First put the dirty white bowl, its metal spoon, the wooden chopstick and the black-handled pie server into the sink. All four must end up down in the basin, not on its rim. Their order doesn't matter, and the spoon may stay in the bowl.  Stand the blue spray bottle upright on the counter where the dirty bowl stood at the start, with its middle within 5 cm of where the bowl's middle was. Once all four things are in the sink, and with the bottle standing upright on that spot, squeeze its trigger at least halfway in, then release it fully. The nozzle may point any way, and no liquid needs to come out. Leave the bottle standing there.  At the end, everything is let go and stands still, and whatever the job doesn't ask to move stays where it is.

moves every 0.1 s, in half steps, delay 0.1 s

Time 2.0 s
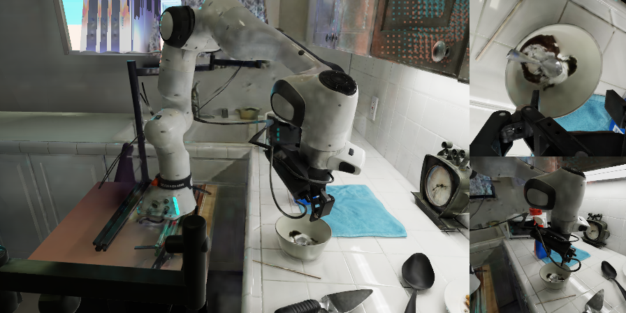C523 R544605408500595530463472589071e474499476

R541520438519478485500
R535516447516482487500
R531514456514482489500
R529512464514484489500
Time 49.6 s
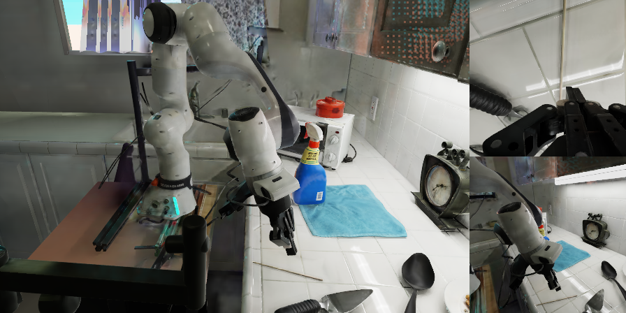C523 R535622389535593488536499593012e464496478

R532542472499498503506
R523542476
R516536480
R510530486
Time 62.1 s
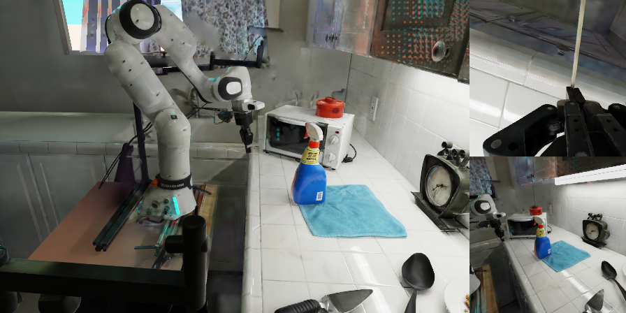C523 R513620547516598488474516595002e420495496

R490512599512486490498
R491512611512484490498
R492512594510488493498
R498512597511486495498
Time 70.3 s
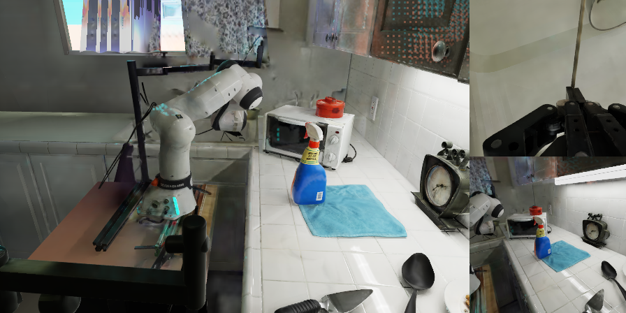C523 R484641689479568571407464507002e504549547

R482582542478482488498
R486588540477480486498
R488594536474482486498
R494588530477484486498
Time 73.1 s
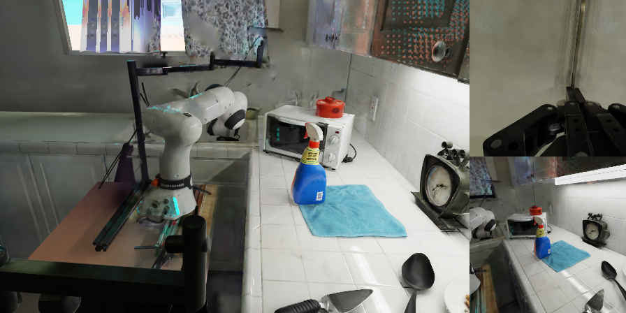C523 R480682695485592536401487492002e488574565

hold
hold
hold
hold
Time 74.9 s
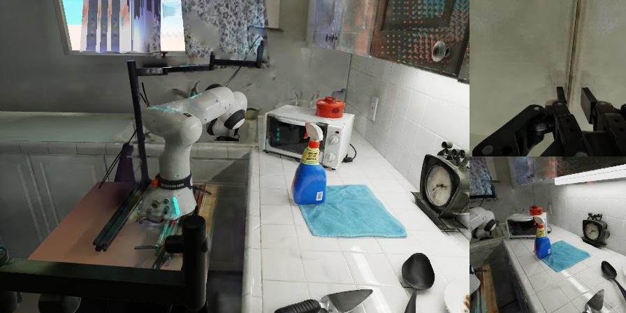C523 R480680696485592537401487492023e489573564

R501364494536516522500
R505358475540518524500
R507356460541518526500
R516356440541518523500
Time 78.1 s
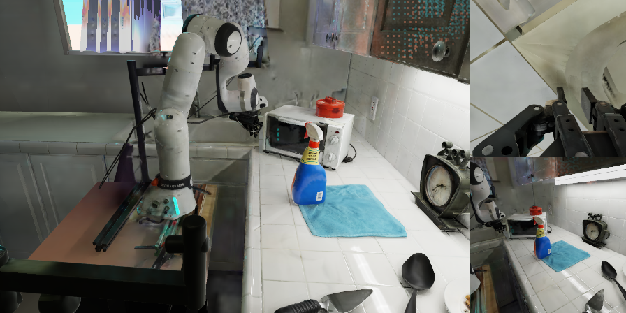C523 R525628622517593532419495558023e478502516

R477484420481512493500
R471486414481512493500
R467486405478514493500
R472486423483510492500
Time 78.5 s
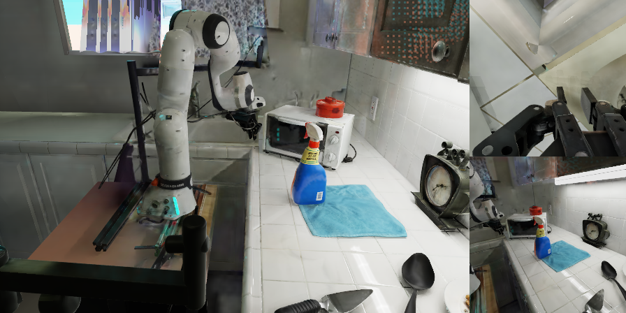C523 R523628610520596521424502564023e468497514

R471484421485508491500
R467484416485508491500
R466486410483508489500
R472484423485504488500
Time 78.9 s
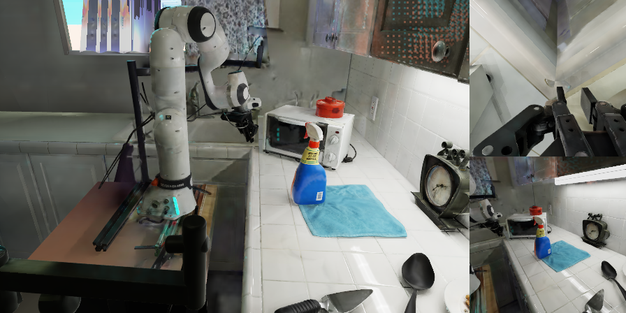C523 R519627599523597512429508570023e457494512

R479482430486502490500
R482482440490500492500
R485484448491500494500
R488486455491498494500
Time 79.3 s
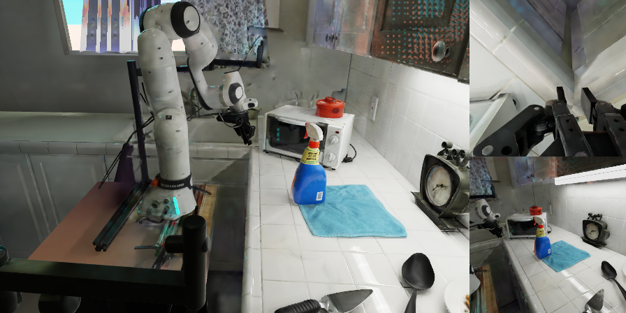C523 R516626588526597505433514573023e445492510

R490486463492498495500
R490488470494496494500
R492488477495496496500
R491490479495494496500
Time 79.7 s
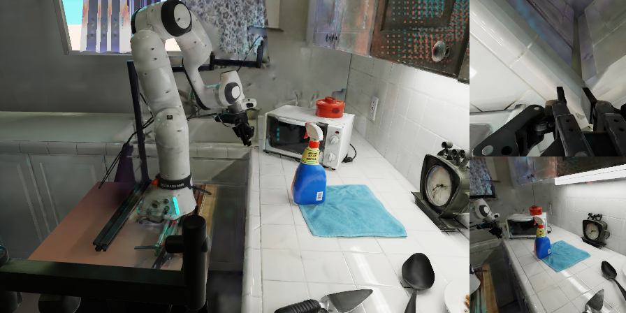C523 R515626583527596503434516574023e439492509

R491490482496494498500
R491490482494496499500
R491492487494494499500
R493492493496494498500
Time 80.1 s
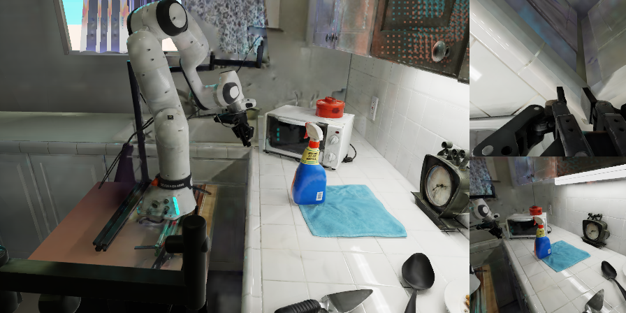C523 R515625580527596501435518574023e436492508

R493492497496494498500
R494494502497494499500
R494494502499494498500
R493494504499492498500
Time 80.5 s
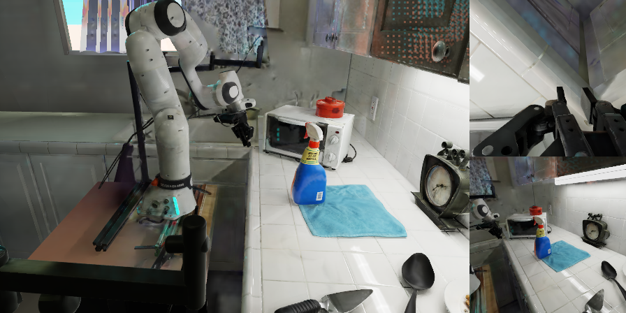C523 R514625579528596500435518574023e435492508

R495494503499494498500
R497496502
hold
hold
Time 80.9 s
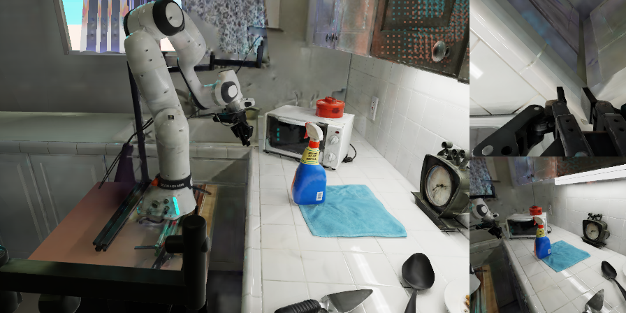C523 R514624579528596501434519572023e434492507

hold
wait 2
R508494471498504504507
R516486444496506505507
R523478421496508505506
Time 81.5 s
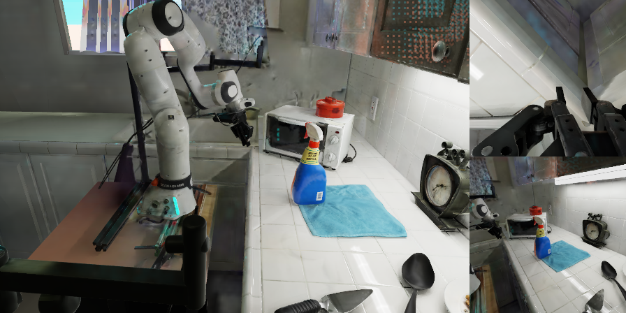C523 R514624577527596500434519573027e433492507

R519480438497506502500
R517480434497506502508
R515480428496508505508
R517478415495508508507
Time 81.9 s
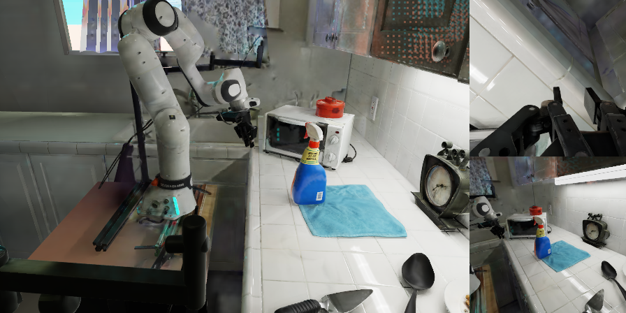C523 R517622567524597497436519575033e429493503

R515480431496506505500
R515480428498506504507
R514480422498506504507
R514480412497508507506
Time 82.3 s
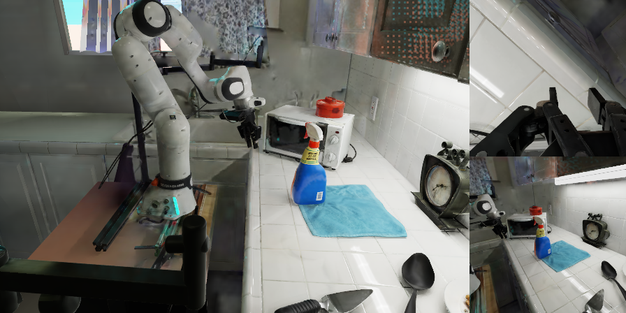C523 R520619556521598494438518577041e425493500

R513482427499506506500
R513482425499506506507
R514480419499508506507
R517478408499508506506
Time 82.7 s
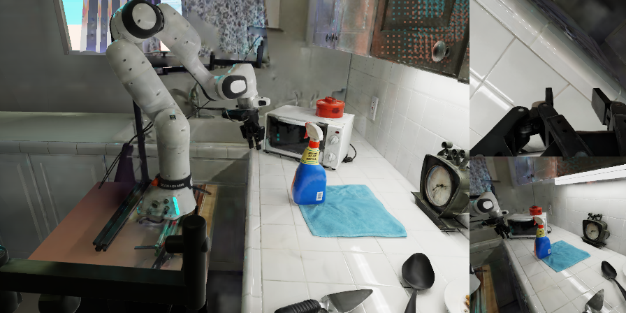C523 R522616544516598492441516579052e421494496

R515482424499508503500
R514482419499508503508
R513482413498508504508
R515480402499508506508
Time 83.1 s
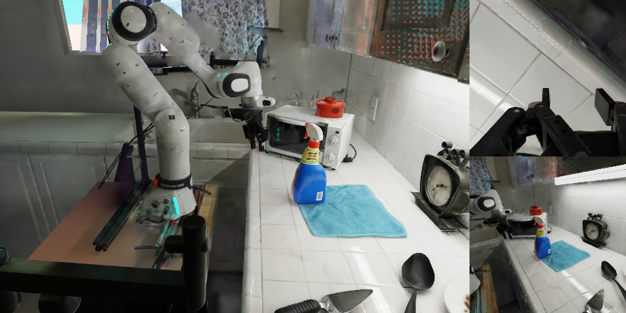C523 R523613533513599492443514581059e417496494

R515482416499506503500
R514482412498506501507
R513484406497506502507
R512482394497506502505
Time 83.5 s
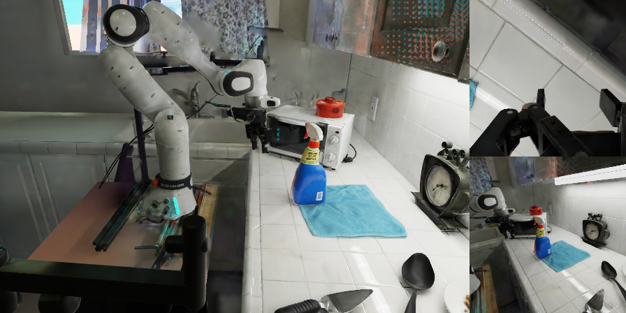C523 R524611523510599494445510583064e414497493

R513484410496504500500
R511486407496504500500
R511486403496506500500
R510486391498506501500
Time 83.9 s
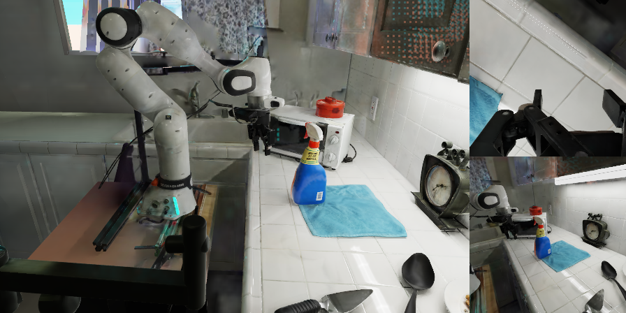C523 R526608512508600495447509584067e411498493

R508488406498506501500
R507488405498506501500
R508488402497506502500
R510488391497506502500
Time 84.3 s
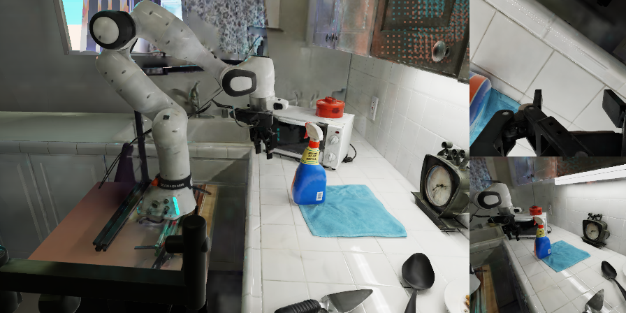C523 R526607499507600498449506586067e409499493

R510488405497504502500
R512490401497504502500
R515490398498506504500
R516492385498506504500
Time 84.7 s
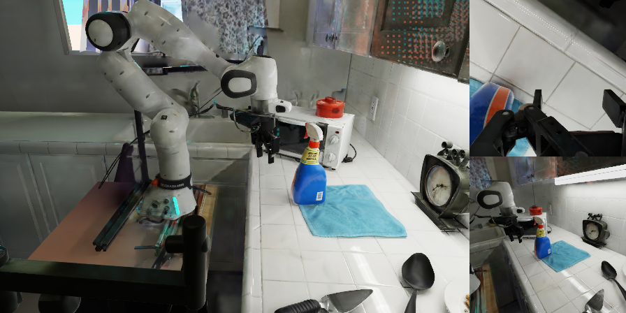C523 R526606489507600500450504587067e409499493

R515496402496506505500
R516502396497504507500
R519506393495504508500
R520506380498504508500
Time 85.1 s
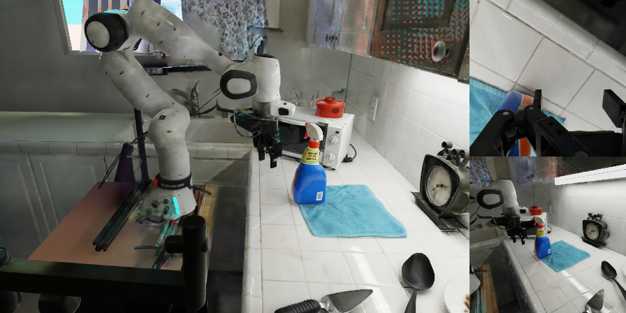C523 R527604478507600502452502588067e411498493

R518506395497504509500
R517508391497504509500
R517512386497504509500
R518512377497504509500
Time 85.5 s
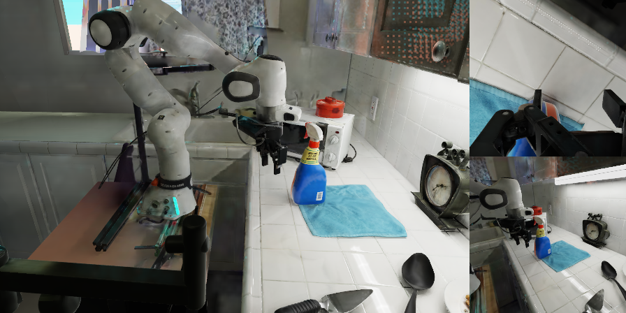C523 R529605465506600505453498588067e417496491

R513512391495504508500
R514514389495504508500
R514516386495504508500
R515516376495504508500
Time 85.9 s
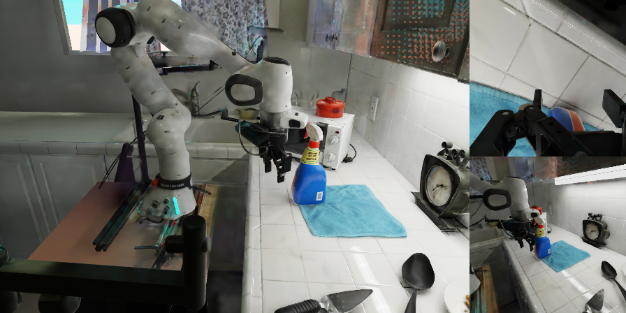C523 R530605453505600507454496589067e424494489

R513516391495504508500
R513518391497504507500
R514518389499504506500
R514520379499504506500
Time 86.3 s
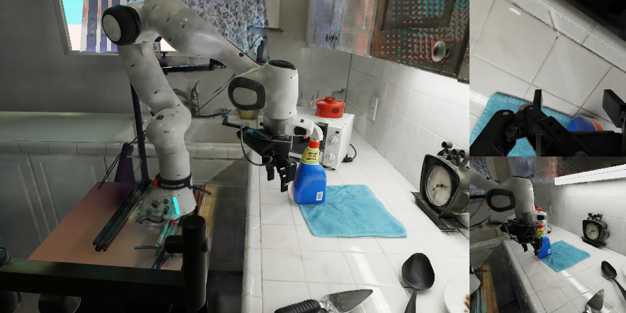C523 R531606442504600508454495589067e430493487

R512518394499504506500
R510520391498504504500
R510522386498504504500
R508522376
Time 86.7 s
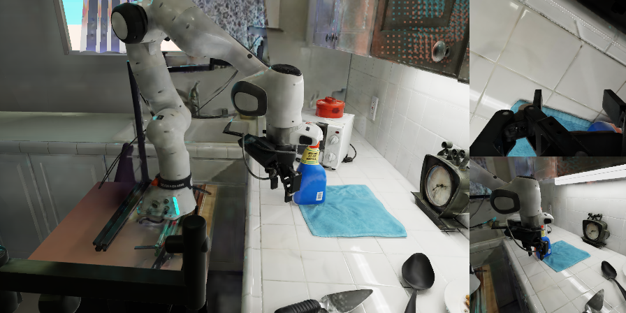C523 R532607429505599511455493589067e439492485

R508520390496504505500
R505522387495504503500
R506524384495502503500
R502526375497502502500
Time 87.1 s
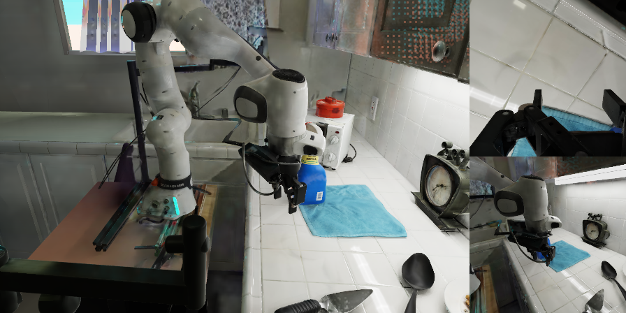C523 R533608419507599512455493589067e446492483

R500524390495504503500
R498526387495504503500
R499528384495502503500
R497528373
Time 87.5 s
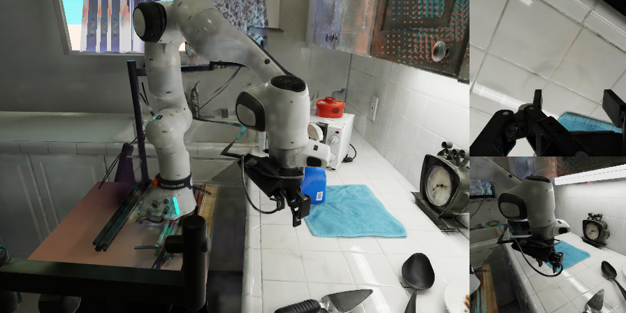C523 R534610406511599513455494589067e457494480

R493526390496502505500
R492530388496502505500
R493532386497502502500
R489534376496502500500
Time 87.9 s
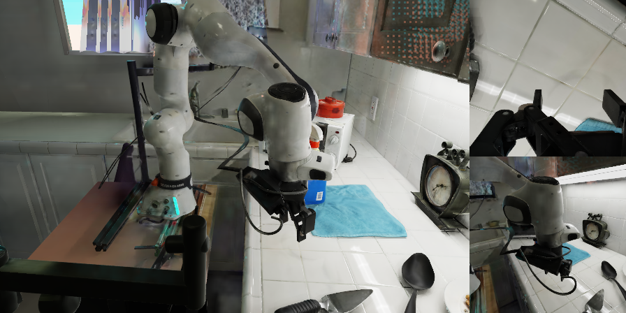C523 R534611395514598513455495589067e464496477

R488532393
R487536392497500502500
R491538391498500501500
R491540387497500499500
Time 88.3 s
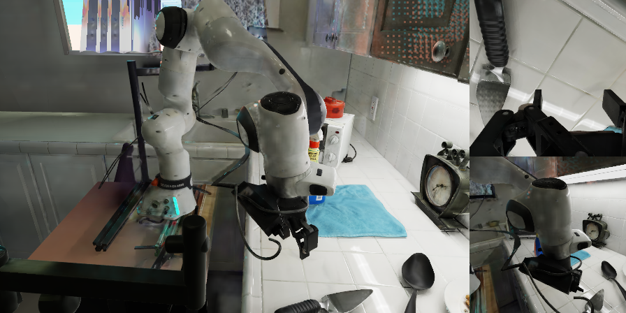C523 R533613381519597513455497589067e473500471

R489540398
R488542408499502503500
R490542418499502503500
R490540426
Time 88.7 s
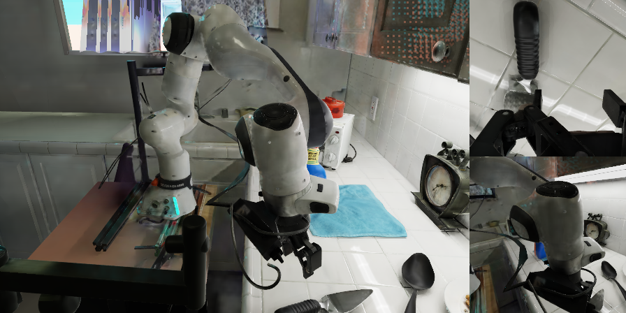C523 R533615371522597512455499589067e477504466

R490538433499500503500
R490536440
R489534445
R487534451499502506500
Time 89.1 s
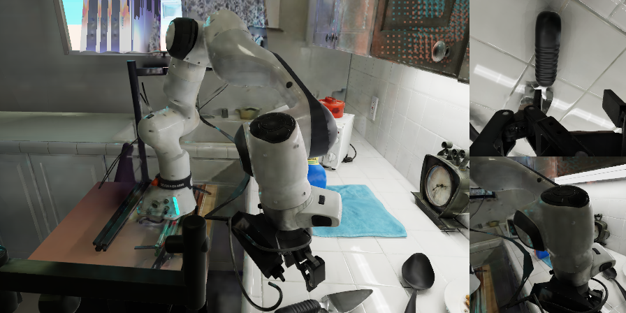C523 R533617365524596513454500589067e480508462

R487534454
R486534457499502503500
R484534458
R485534462
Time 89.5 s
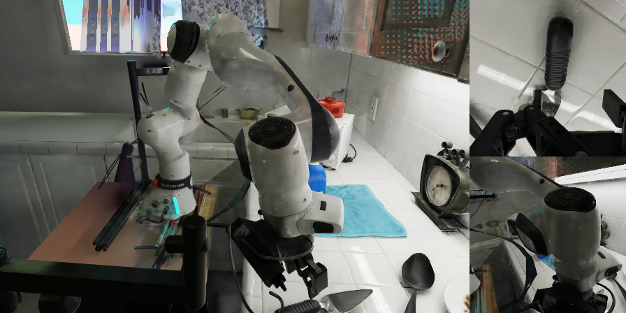C523 R533617362525596512454500589067e481510459

R484532468499502506500
R484530472500502507500
R486530475500502507500
R486528475500502507500
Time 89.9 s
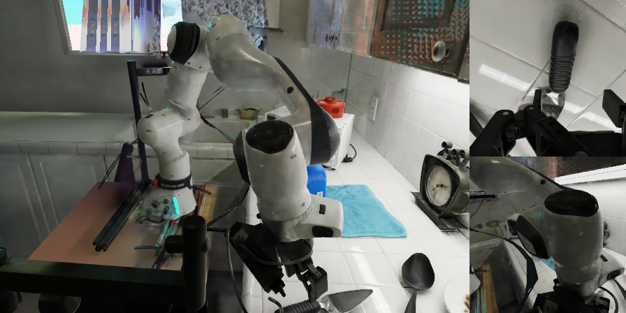C523 R533618361526596512454501589067e481511458

R485528477500504507500
R484526479500504507500
R487520484
R495510492
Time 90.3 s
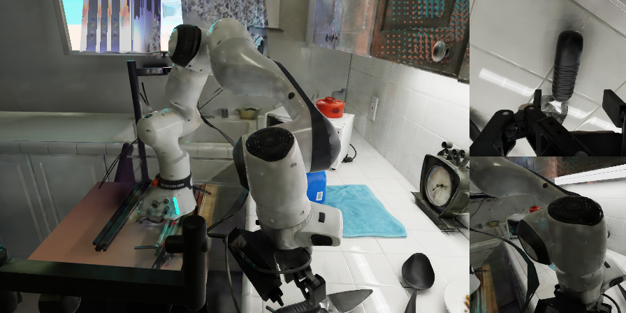C523 R531621358524596512455500589067e482512456

hold
R500494500
R499494503
R498496504
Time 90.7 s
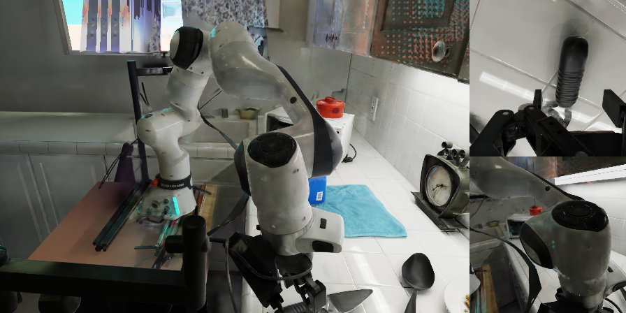C523 R531622357523597512455500589067e483514455

R496496505
R498496504
R499496506
R499496506
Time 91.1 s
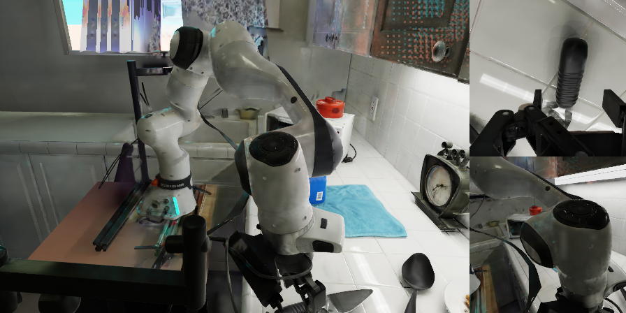C523 R531622357522597512455499589067e483513455

R500496504
R500496504
R500496504
R499498506
R499500506
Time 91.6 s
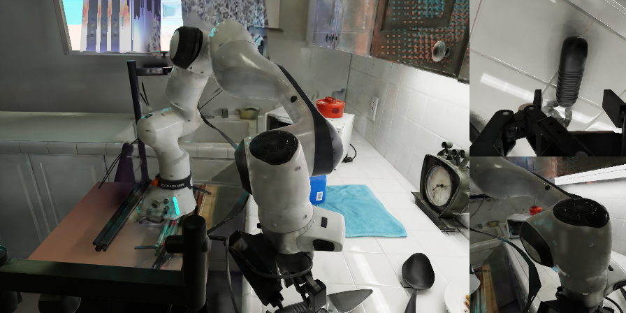C523 R531621357522597512455500589067e483513456

R498502504
R498502504
hold
hold
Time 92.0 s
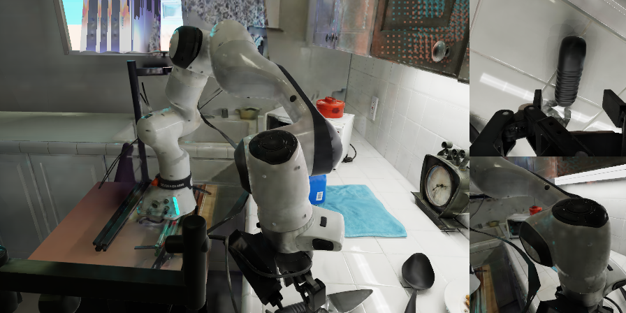C523 R531621358522597512455499590067e483513456

hold
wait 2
R509530503499506498494
R517558508499512498494
R518556505499512498500
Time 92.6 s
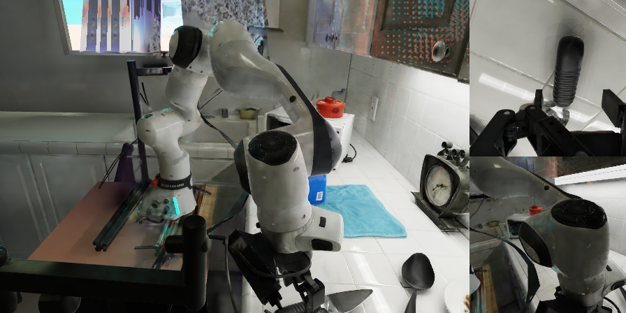C523 R531623359522597512457499590060e483513456

R517556501499508498500
R516552492498506497500
R515544486496506498500
R512540482496504498500
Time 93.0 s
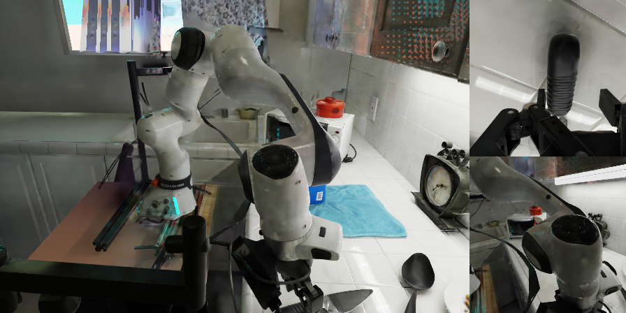C523 R533629361522597513458498591060e484514456

R511530481496504498460
R509522480498504497460
R509516480498504497460
R509514480498504497460
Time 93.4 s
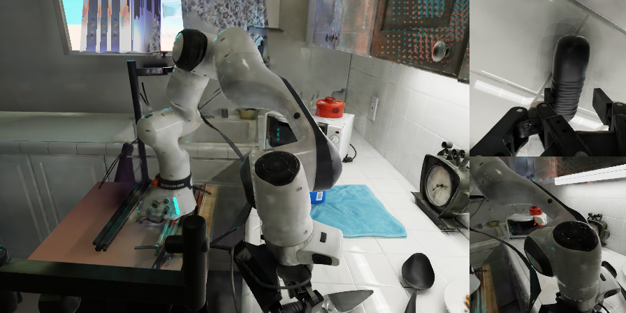C523 R533632362522597512459498591043e485515455

R509514480498504497463
R509514480498504497469
R507514481498502497470
R504514483497500499470
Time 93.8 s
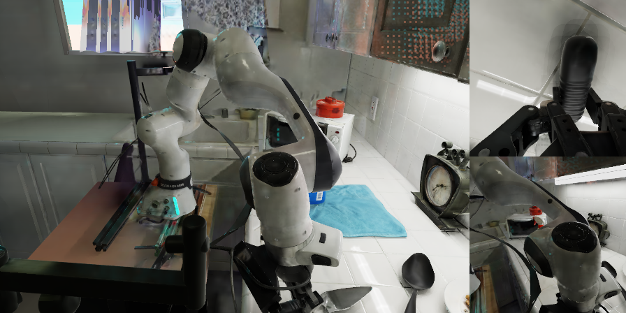C523 R534632361523596512460498592031e485515455

R503512486
R501512490
R500512496
R499510498
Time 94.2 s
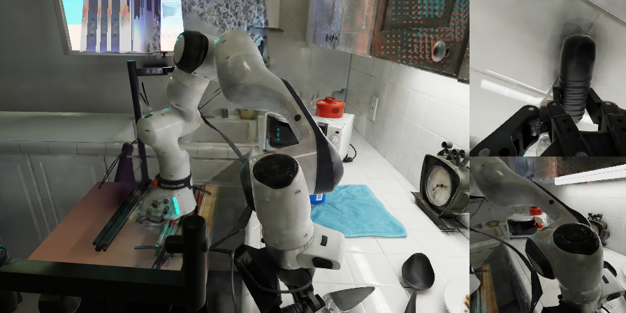C523 R535632359524596511461499592031e485516454

R497482499
R497454502
R497428502
R495400503
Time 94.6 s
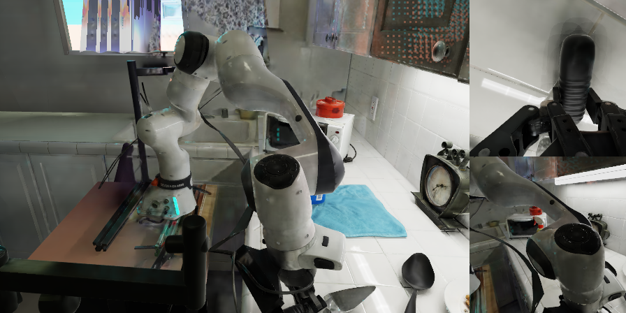C523 R535632358524597510460500592031e485516454

R492408510
R489422519
R486442523506502501490
R485454524507502503490
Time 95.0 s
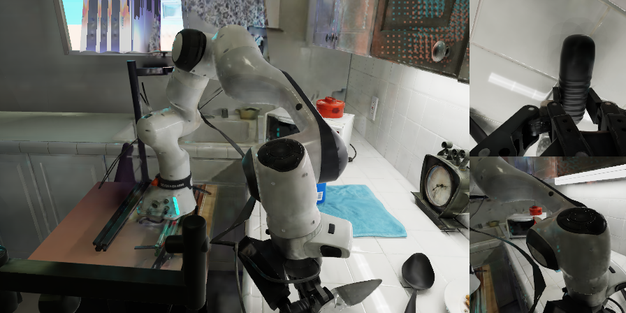C523 R536625356524597508459503591031e484515455

R484460527507502503490
R486460526507502503490
R488462522506502501490
R492470517
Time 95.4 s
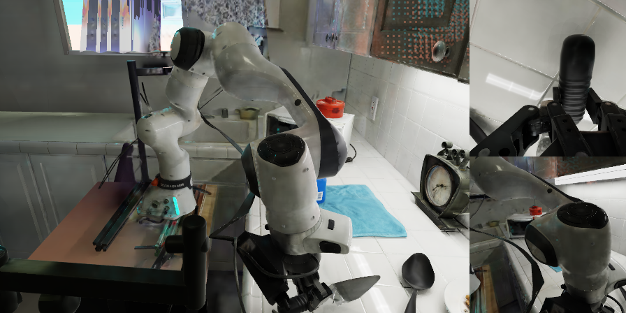C523 R535622357523597510459501591031e483513456

R494484513
R497498509
R499508506
R501510502
